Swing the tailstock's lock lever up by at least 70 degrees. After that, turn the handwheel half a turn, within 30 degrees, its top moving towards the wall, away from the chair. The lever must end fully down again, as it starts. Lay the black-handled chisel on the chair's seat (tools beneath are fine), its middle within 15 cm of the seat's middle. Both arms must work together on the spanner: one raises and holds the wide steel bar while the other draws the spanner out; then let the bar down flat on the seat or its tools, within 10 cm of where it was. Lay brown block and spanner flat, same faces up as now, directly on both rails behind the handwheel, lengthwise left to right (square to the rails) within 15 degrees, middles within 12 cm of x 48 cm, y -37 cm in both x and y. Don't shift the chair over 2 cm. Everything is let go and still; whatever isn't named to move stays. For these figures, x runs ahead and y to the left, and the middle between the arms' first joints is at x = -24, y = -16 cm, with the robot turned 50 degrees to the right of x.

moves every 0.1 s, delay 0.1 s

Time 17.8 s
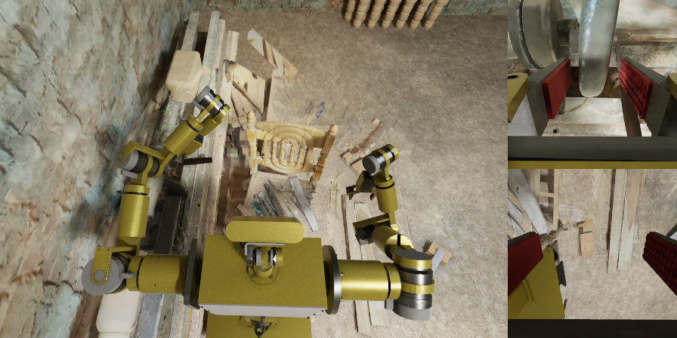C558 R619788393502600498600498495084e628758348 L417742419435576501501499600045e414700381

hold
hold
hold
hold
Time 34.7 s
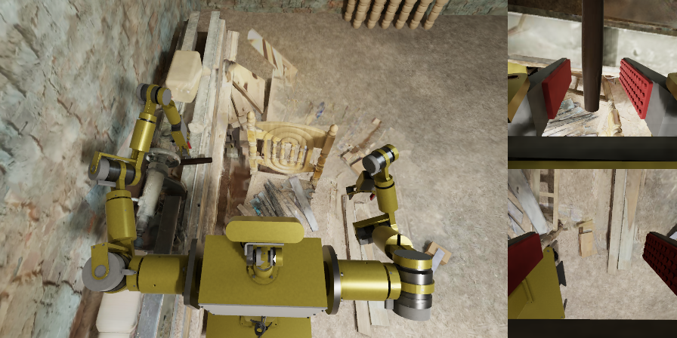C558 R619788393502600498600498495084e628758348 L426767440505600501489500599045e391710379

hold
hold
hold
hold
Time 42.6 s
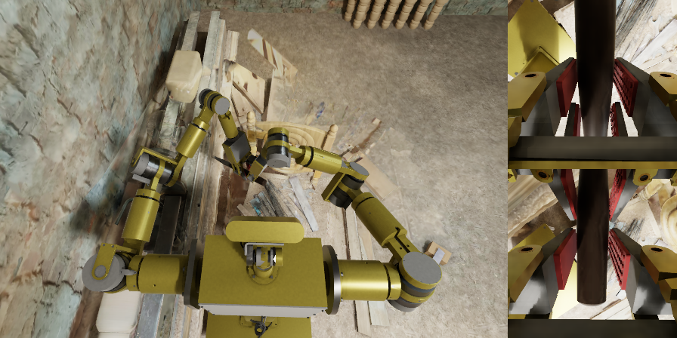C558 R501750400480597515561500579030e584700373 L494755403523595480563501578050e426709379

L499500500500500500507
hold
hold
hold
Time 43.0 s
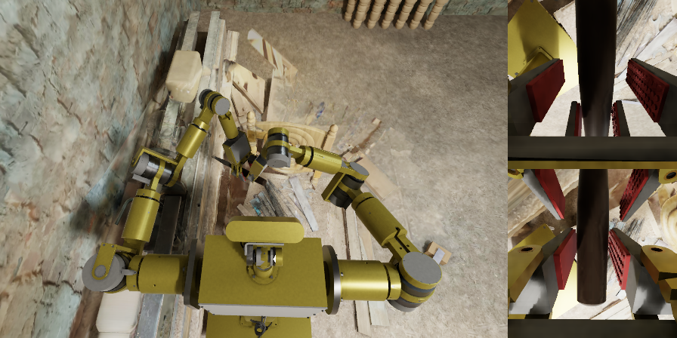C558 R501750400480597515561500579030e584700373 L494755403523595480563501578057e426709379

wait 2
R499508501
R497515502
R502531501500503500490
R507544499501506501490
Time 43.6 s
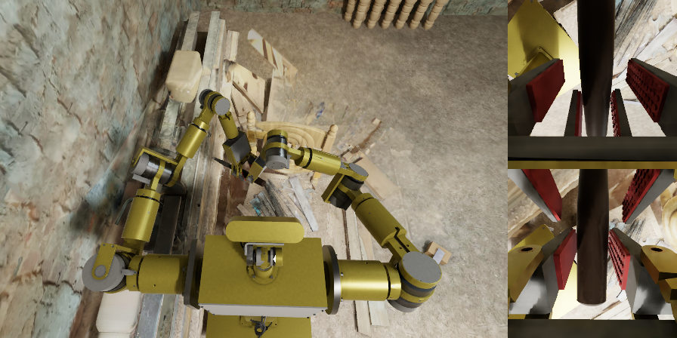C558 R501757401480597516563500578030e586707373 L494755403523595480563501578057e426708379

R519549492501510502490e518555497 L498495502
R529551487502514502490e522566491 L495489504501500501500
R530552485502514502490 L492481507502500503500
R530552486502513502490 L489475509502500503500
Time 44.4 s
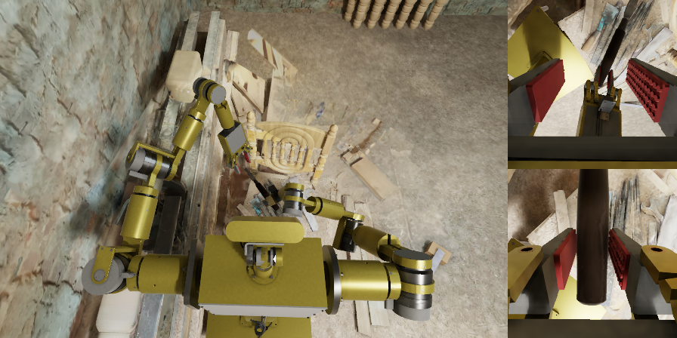C558 R521800394482593531586500550030e597760350 L489744407520596483563500578057e426699379

R515561496503509502490e512547441
R512562496503508502490
R510562498503507502490
R511563500504506501490e515523453
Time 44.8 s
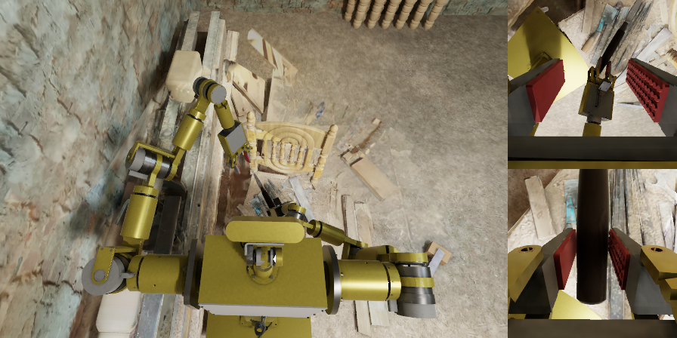C558 R526825394482590539592501540030e602776328 L489744407520596483563500578057e426699379

R510554500503505501490e506519454
R508546497502504501490
R504532499
R503522499e492506477
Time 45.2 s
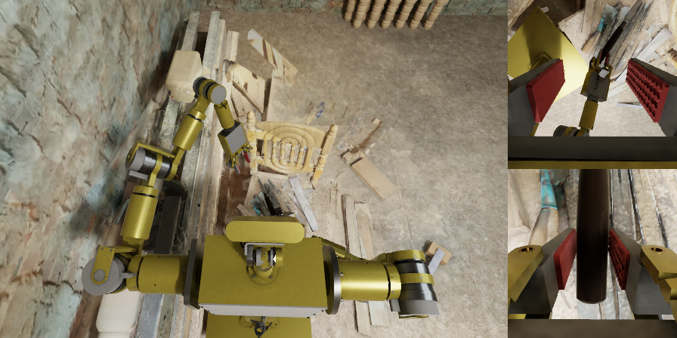C558 R528844393483588544594500535030e605782314 L489744407520596483563500578057e426699379

R501515500e486506474
R500512497
R500506499
Re496501495
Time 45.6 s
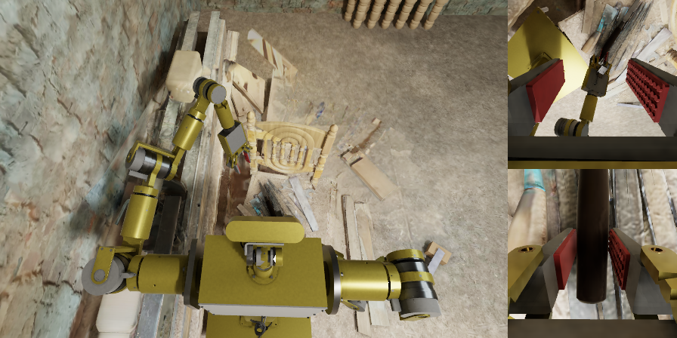C558 R528849393483588544594500535030e603784308 L489744407520596483563500578057e426699379

Re496501495
hold
hold
hold
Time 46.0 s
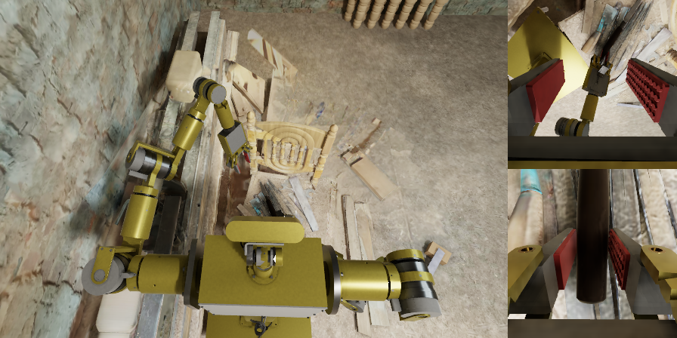C558 R529849394484588544594500535030e602784308 L489744407520596483563500578057e426699379

R499500500500501500517
R499500499500501500517
R500499500500500500515
R500500500500500500505
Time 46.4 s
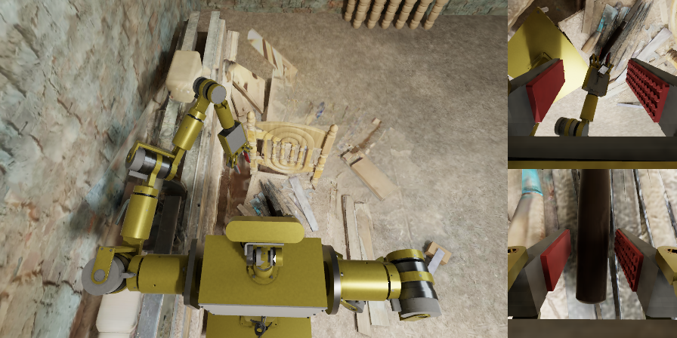C558 R528849394484588544594500534044e602784308 L489744407520596483563500578057e426699379

hold
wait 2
R500490499
R500480497
R491468496500497501500
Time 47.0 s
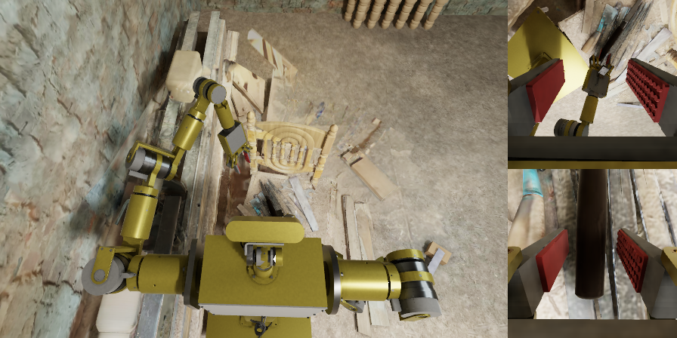C558 R529846393484588544594500534044e601784308 L489744407520596483563500578057e426699379

R483460496500495501500e478498499
R460471501500489503507e473495508
R440487502499483504507
R442494505500482503509
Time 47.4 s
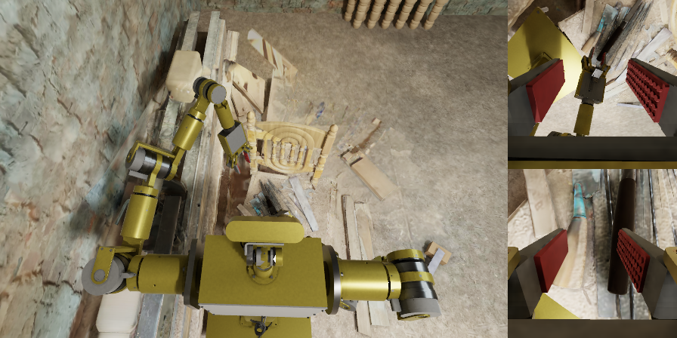C558 R513834392474588540587503549049e593781312 L489744407520596483563500578057e426699379

R446495505500484503506
R464498503500489502505e494488529
R477497503500494501500e500491525
R492499503
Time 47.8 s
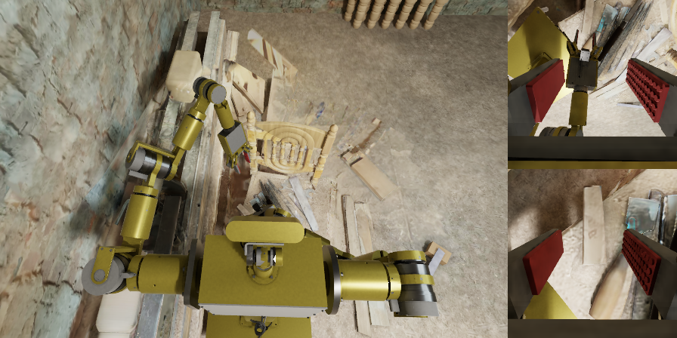C558 R497833394465587534577506563054e589778322 L489744407520596483563500578057e426699379

R498499502
hold
hold
R498506500
R497512501
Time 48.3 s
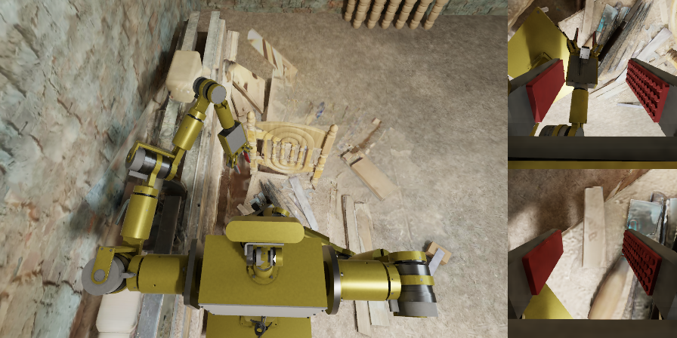C558 R496834395465587534577506564054e589777324 L489744407520596483563500578057e426699379

R496521503
R494528503
R496527503
R497524502
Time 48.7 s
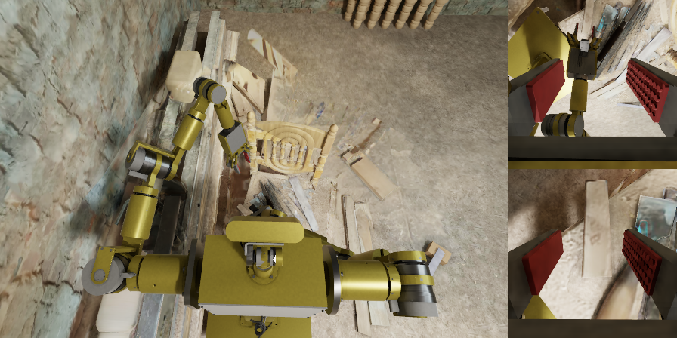C558 R493843396464587534576506564054e588777324 L489744407520596483563500578057e426699379

R498520502
R499518502
R500514502
R500511501
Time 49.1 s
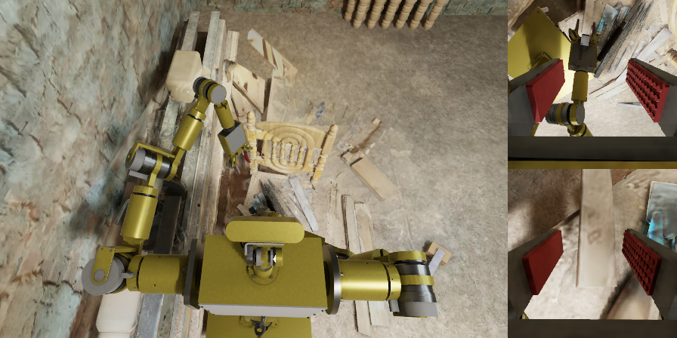C558 R493851397465587534576506564054e588777324 L489744407520596483563500578057e426699379

R500505501500500500460
R500501500500500500460
R500500500500500500470
R500500500500500500481
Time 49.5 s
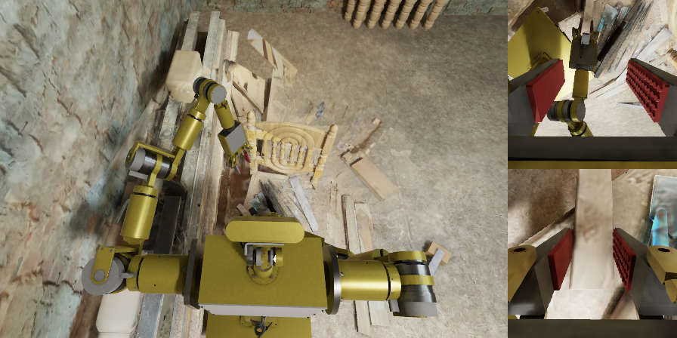C558 R493852397465587534576506564034e587777323 L489744407520596483563500578057e426699379

R500500500500500500481
R500500500500500500481
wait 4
R500491500
R500483500
R501463501
R503447500
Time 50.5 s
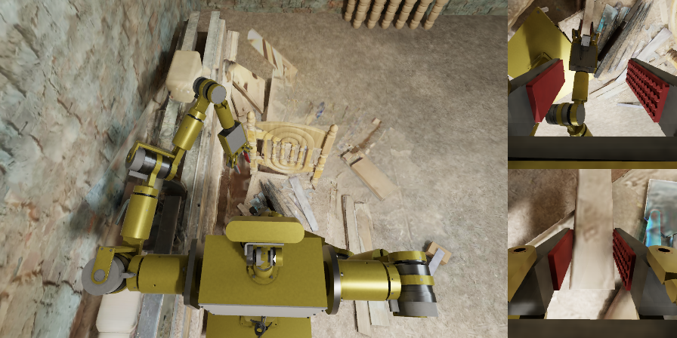C558 R494847397465587534577506564034e587776324 L489744407520596483563500578057e426699379

R506439501499501500490
R511437501499502499490
R512436502499502499490e497485527
R512436502498502499490e497480533
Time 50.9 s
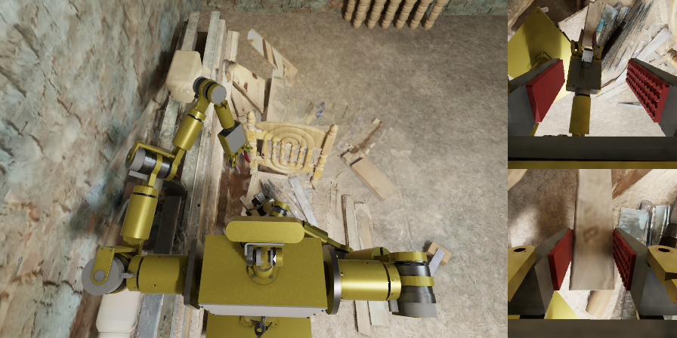C558 R498819396467589532579506561034e585772331 L489744407520596483563500578057e426699379

R512435504499500498490
R509435503499498498490
R505435502498496499490e490464539
R503434502498494499490e493456544
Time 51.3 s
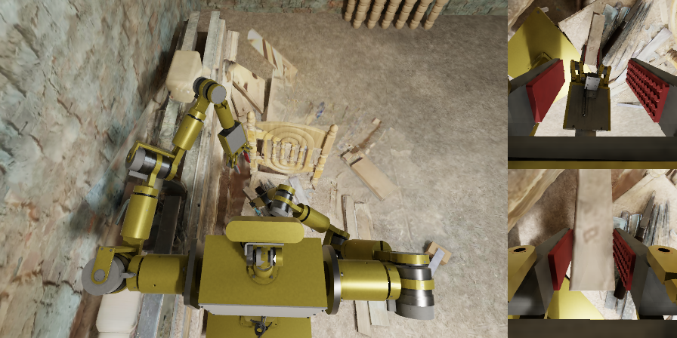C558 R502793396469591528577506564034e581760345 L489744407520596483563500578057e426699379

R502433505498491497490
R498433504498489498490
R497440503498490498490e503440539
R498448504499491498490e506441534
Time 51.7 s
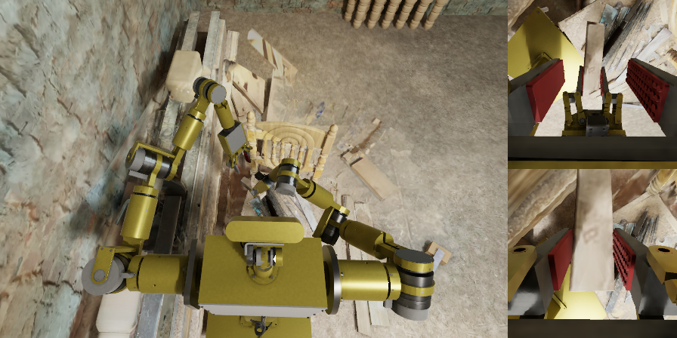C558 R502766396469593519567507574034e579740360 L489744407520596483563500578057e426699379

R500464504499494499490
R500477503500497499490
R499490501e505484508
R500497500e507490506
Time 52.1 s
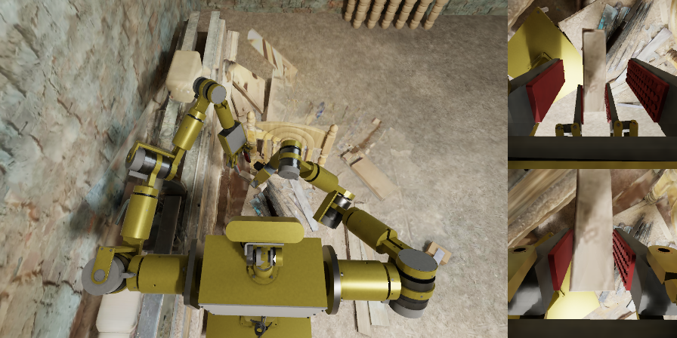C558 R501755397469594517562507578034e580727367 L489744407520596483563500578057e426699379

R502500501
hold
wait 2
L501507497
L503513495
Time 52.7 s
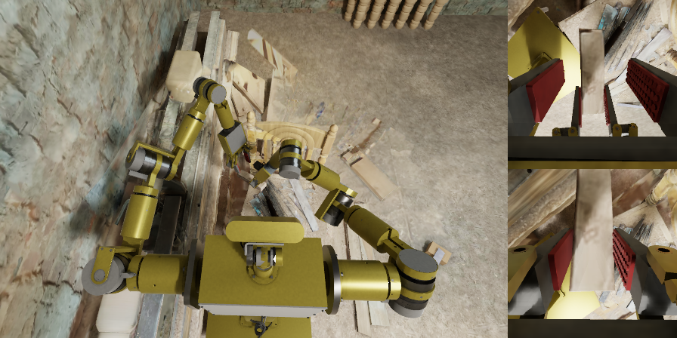C558 R502755398469594517563506578034e582725368 L490745407520597484563500578057e426700379

L504520494499501500500
L505524493
L504523494
L503520496
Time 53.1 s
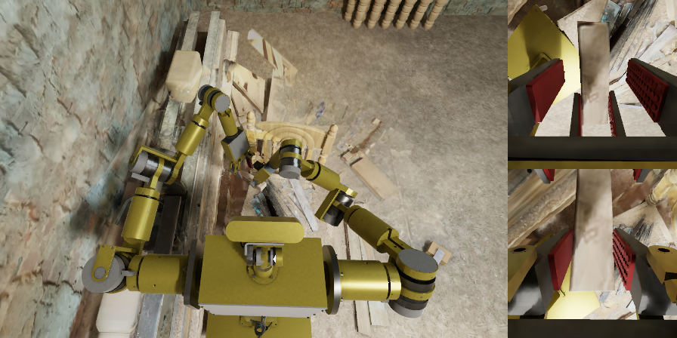C558 R502755398469594517563506578034e582725368 L492752404520596483564501577057e426706379

L503516497
L503513497
L501507499500501500460
L500502500500501500460
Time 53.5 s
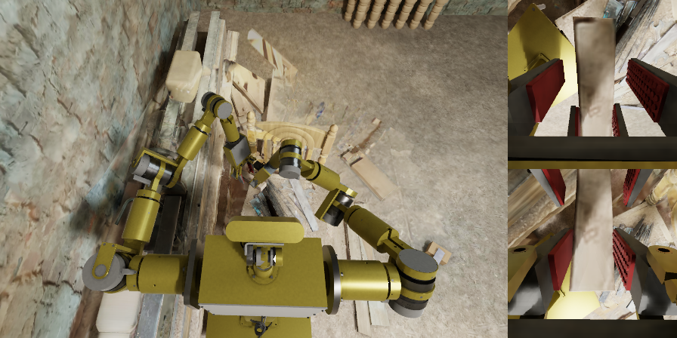C558 R502755398469594517563506578034e582725368 L493759403520596483564501577047e425710379

L500500500500500500468
L500500500500500500483
L500500500500500500483
L500500500500500500483
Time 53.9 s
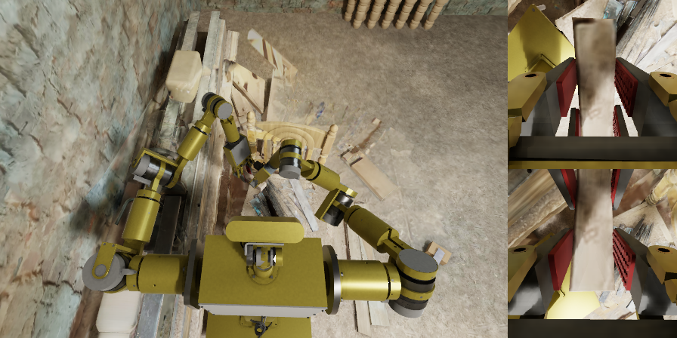C558 R502755398469594517563506578034e582725368 L493759403520596483564501577033e425711379

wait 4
R500500500500500500516
R500500500500500500516
R500500500499500500514
R500500500500500500505
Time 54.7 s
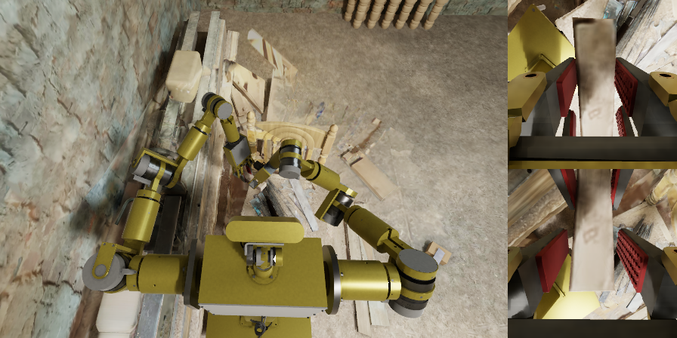C558 R502755398470594517563506578046e582725368 L493759403520596483564501576033e425711379

hold
hold
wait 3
L493500505
L486500510
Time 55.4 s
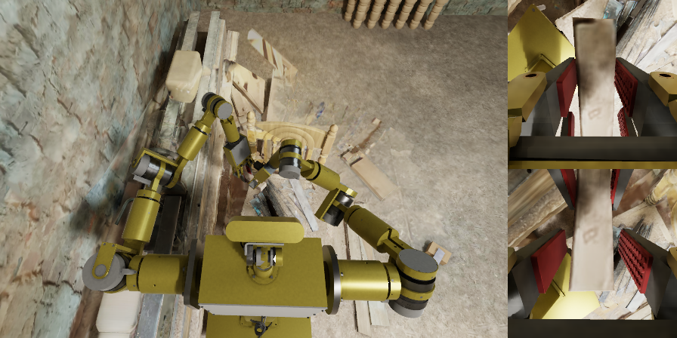C558 R502755398470594517563506578048e582725369 L492759403520596483565501576033e425711379

R509503500499501499500e518492508 L472500521500498501490
R518506500499503498500e525492510 L460501531500497501490
R539511502500507496500 L452503536500491502490
R553516499500509495500 L449506536501485503490
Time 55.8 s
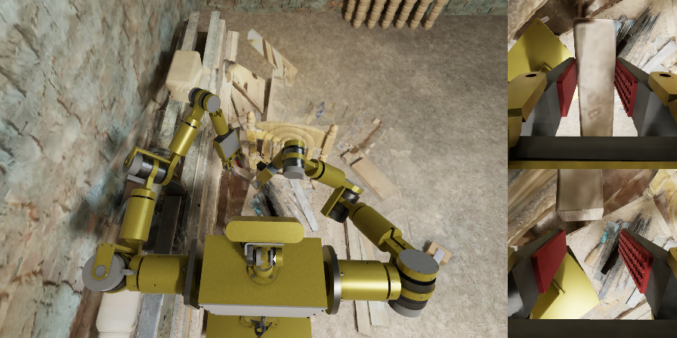C558 R510757397473595518567505574048e590725370 L477760415519597483560502580033e417709380

R556525501499510495500 L448508535501482504490
R553531503498511495500 L448509534500480504490
R548538506497511495500 L447509530501481504490
R543544508497511496500 L445509527501482504490
